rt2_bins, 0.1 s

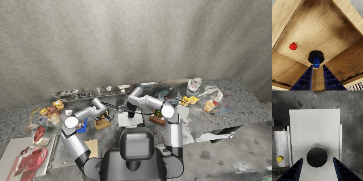R 430 25 148, -2 26 -96, 99 12 1, 59. L 468 318 48, 11 22 -97, -86 50 2, 22. Camera -106 -21 1155, 62 -2 -78, -5 -100 -1

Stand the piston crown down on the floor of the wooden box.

0 128 128 123 128 128 128 117 128 127 133 128 128 128 187
